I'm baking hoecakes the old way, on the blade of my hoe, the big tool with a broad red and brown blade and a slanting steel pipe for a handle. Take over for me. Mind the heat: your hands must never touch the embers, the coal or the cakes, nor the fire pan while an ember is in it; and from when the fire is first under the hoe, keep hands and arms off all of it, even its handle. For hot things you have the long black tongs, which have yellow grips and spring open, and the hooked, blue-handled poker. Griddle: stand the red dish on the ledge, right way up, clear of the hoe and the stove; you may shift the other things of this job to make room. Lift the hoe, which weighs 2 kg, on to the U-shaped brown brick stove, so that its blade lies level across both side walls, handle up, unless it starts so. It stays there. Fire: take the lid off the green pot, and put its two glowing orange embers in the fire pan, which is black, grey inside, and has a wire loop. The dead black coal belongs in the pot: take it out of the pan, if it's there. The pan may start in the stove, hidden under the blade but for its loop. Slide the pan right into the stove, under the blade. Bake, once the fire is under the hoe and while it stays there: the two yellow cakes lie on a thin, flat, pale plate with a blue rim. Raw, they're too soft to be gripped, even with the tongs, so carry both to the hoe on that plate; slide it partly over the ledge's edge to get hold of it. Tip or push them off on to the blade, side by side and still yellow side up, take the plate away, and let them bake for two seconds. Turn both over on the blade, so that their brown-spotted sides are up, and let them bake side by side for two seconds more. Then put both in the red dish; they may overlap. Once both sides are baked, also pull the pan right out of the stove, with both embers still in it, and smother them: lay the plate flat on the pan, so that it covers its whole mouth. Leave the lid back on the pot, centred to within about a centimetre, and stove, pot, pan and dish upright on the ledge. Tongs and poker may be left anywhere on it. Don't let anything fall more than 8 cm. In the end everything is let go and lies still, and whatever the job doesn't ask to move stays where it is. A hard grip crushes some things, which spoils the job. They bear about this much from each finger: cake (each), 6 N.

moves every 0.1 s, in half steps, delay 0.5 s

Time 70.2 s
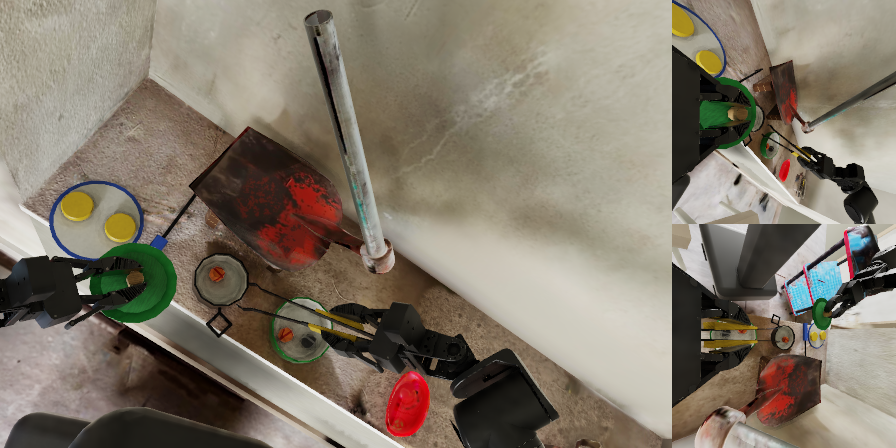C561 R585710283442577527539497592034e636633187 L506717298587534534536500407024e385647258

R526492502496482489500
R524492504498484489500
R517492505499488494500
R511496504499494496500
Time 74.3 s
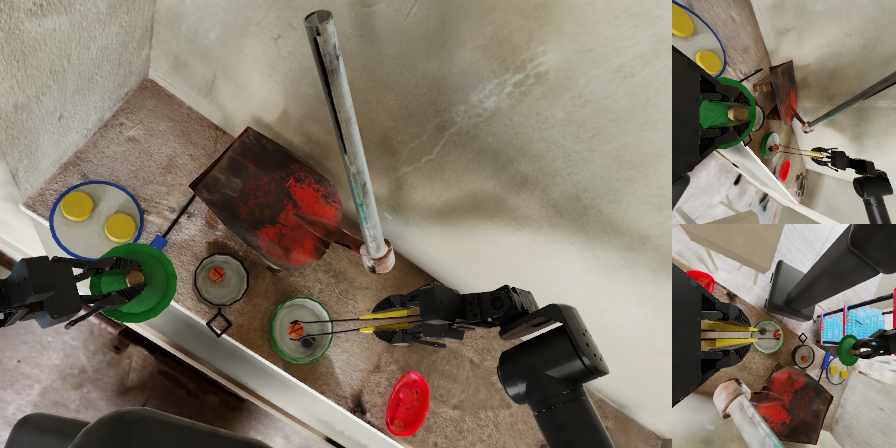C561 R603702283456590499498500600029e638625200 L506717298587534534536500407024e385647258

R427500514500526502490
R439500512500522500490
R437500510500522498490
R431502512500524498490
R433500511500520500490
R437510511500520500490
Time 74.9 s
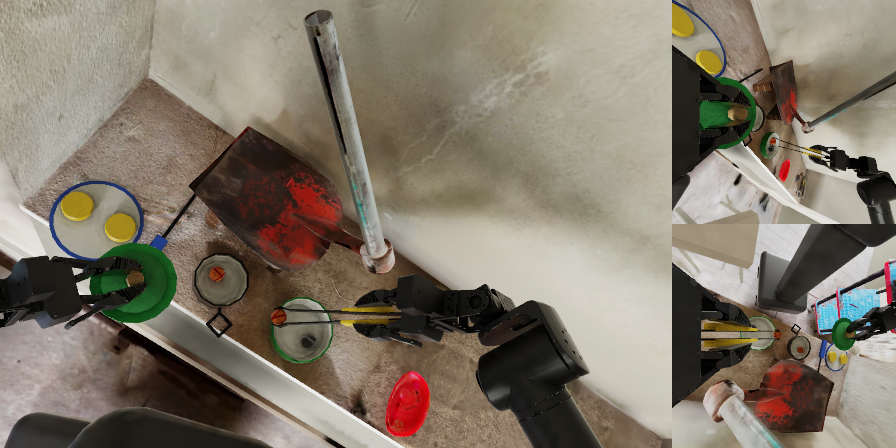C561 R593702286456590506516501599029e638625201 L506717298587534534536500407024e385647258

R435518513500524498490
R446516507498518498490
R471526501498506500490
R489542502
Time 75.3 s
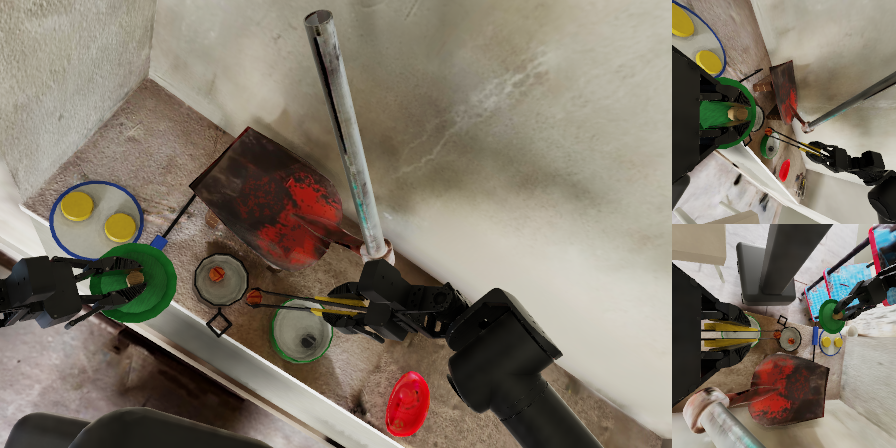C561 R579703289458590515534500594029e637621207 L506717298587534534536500407024e385647258

R498550500
R501550496
R501530496500502500514
R501512496500502500505
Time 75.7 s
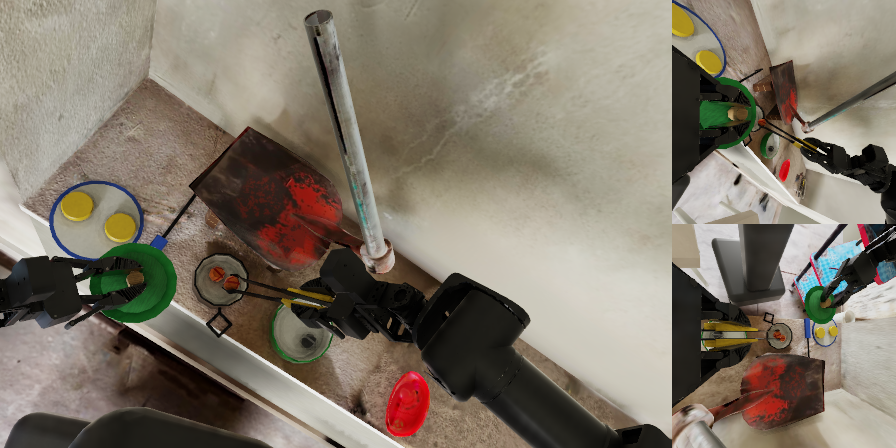C561 R568705291461590520547500588029e635618217 L506717298587534534536500407024e385647258

hold
hold
hold
hold
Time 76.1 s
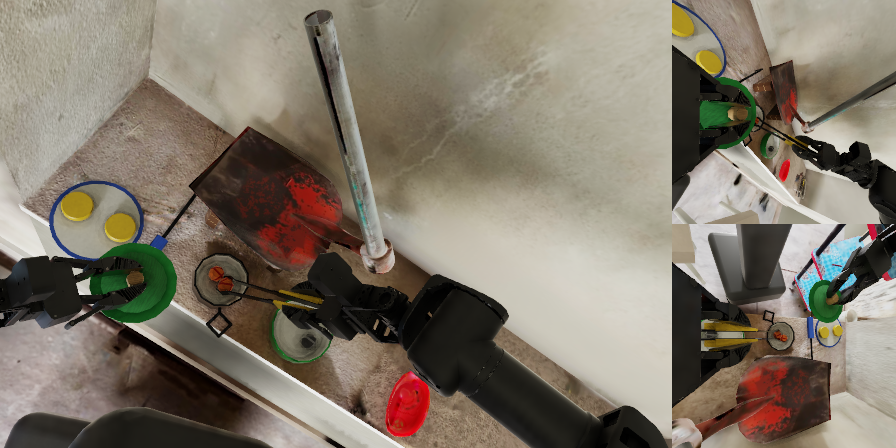C561 R567714291461590521547500588029e635620220 L506717298587534534536500407024e385647258

R500474500
R500446500
R499428506
R499430506
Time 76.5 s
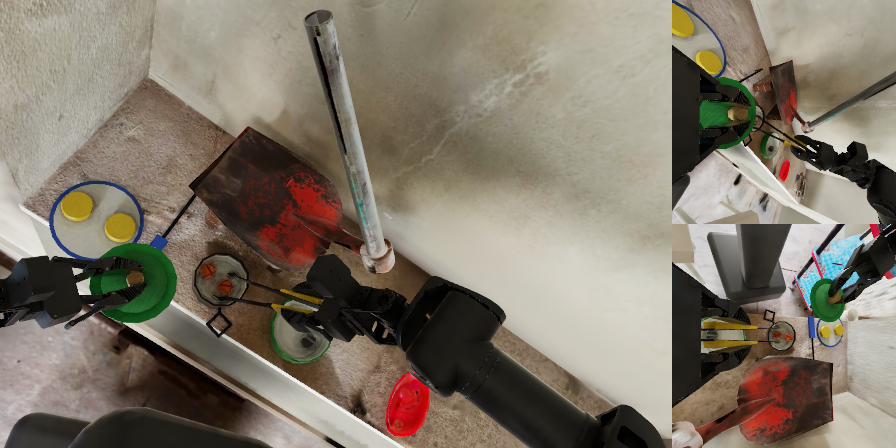C561 R567714291461590521548500588036e635620220 L506717298587534534536500407024e385647258

R501458504
R501484504
hold
hold
hold
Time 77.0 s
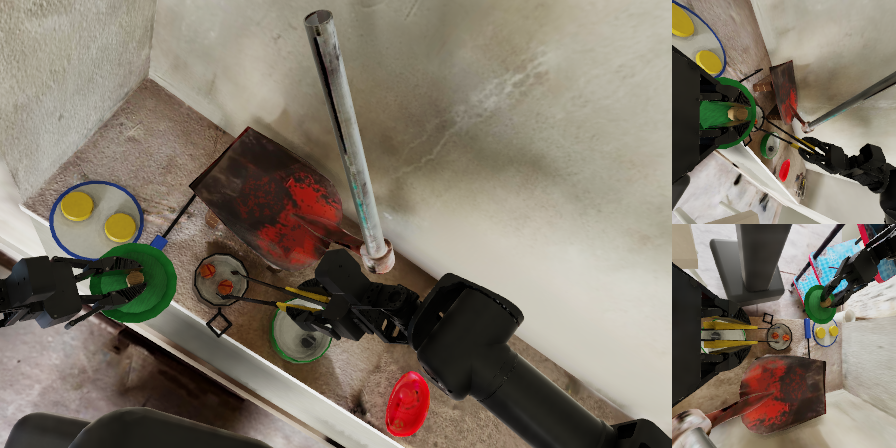C561 R567705291461590520548501588036e635617218 L506717298587534534536500407024e385647258

R518504477505504509500
R534508453511508516500
R523510459508506514500
R515510460509506516500
R527516452515508521500
R526524444510510522500
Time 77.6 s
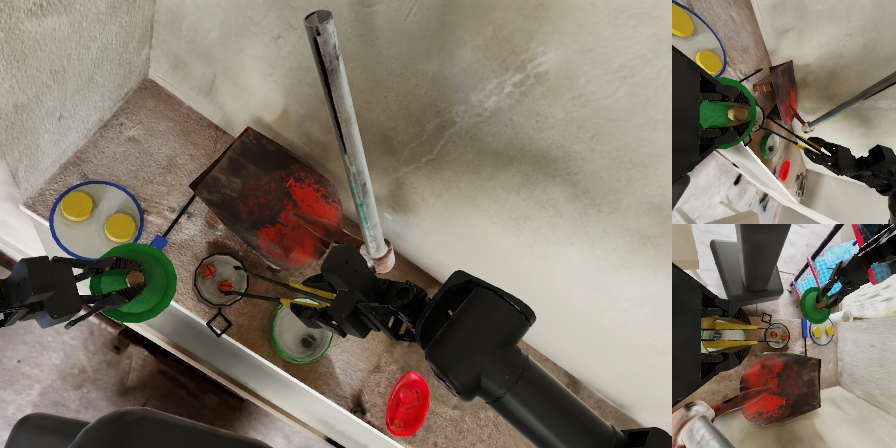C561 R568701291460589522548500588036e636618214 L506717298587534534536500407024e385647258

R517530446512510522500
R515536446516510523500
R515538450509510520500
R510544455509508520500
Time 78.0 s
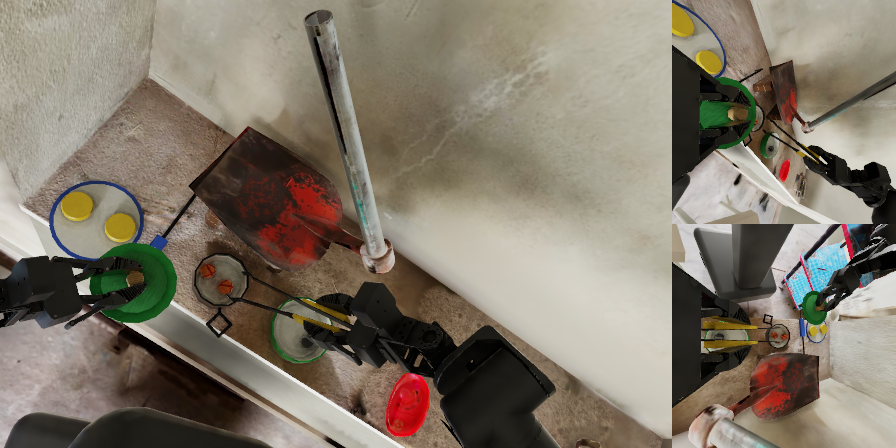C561 R574702283452582532552497585036e636629191 L506717298587534534536500407024e385647258

R506552456514508523500
R506556454509510520500
R501558462509510518500
R495556469511508520500
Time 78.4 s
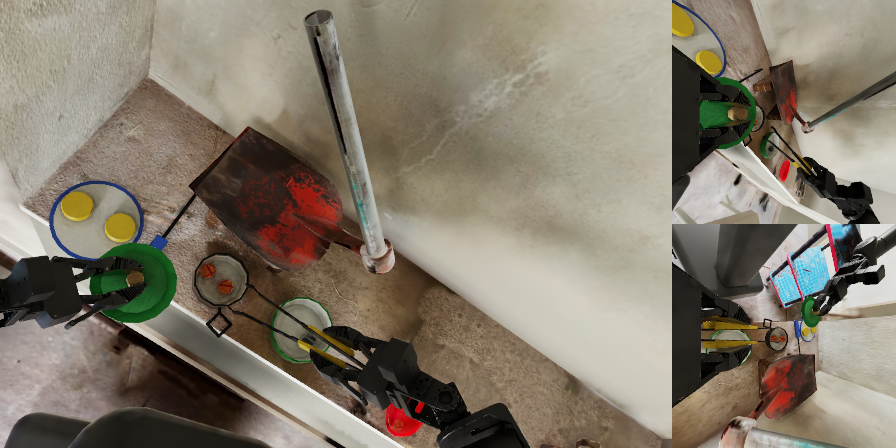C561 R578708273443569543558497582036e627640165 L506717298587534534536500407024e385647258

R495558469509506518500
R497544479506506511500
R494536485505504509500e479536494
R493528491507502509500e478536496
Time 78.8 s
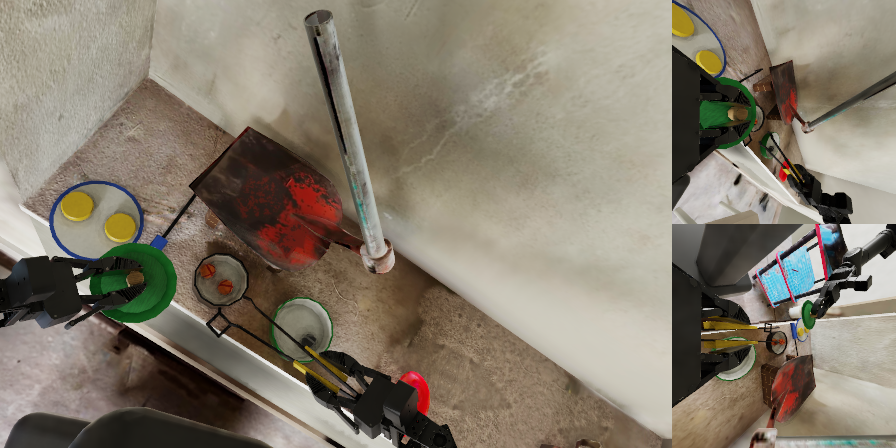C561 R579717265436556553562497578036e620644156 L506717298587534534536500407024e385647258

R493526493505504507500
R495522493503502505500
R497516495503502505500
R499516496
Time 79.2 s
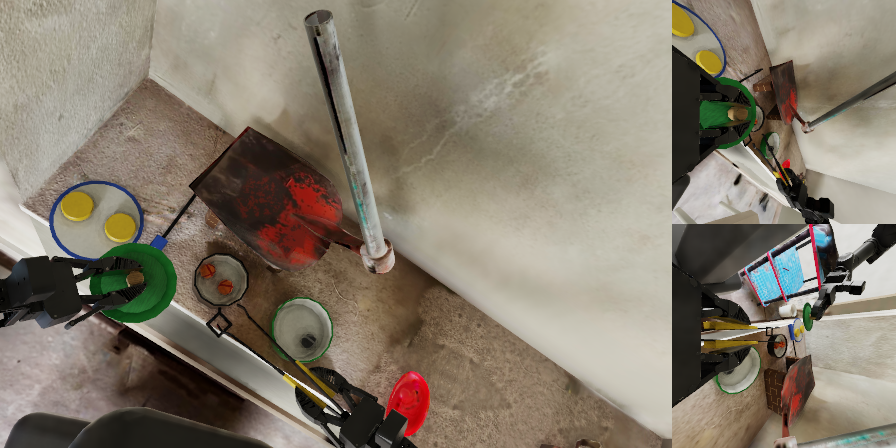C561 R577726260433545559565499576036e617650154 L506717298587534534536500407024e385647258

R497514495501502504500
R495514495
R497514495503502505500
R498508498
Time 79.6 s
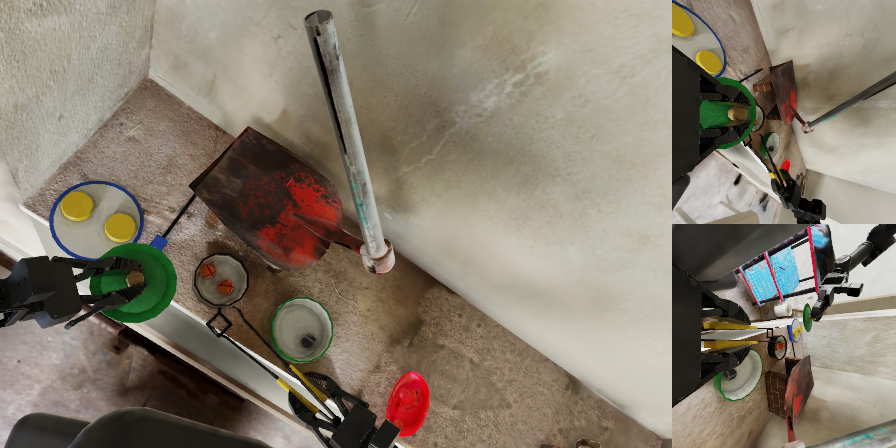C561 R576730258432540561567500575036e614656154 L506717298587534534536500407024e385647258

R500506498
hold
hold
hold
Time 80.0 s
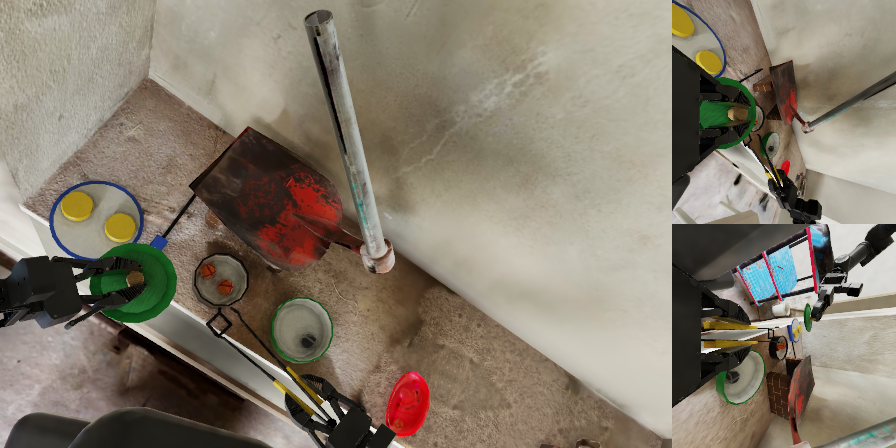C561 R575733257431537562567500574036e612659154 L506717298587534534536500407024e385647258

R500512500
R498522500
R498524498
R500518500500498500500
R502516500
R502514502
